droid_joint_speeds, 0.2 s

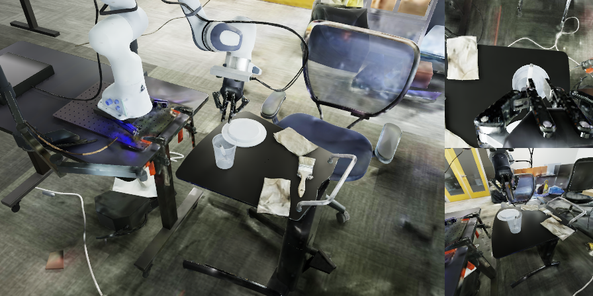R joints 1 3 11 -148 -47 136 -44, 414 1 207, 4 -51 -86, -100 -9 0, 21. Camera 873 -951 1014, -33 67 -67, 90 45 0

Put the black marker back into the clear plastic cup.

[-0.02, 0.01, 0.02, 0.00, 0.00, 0.00, 0.00, 0.76]
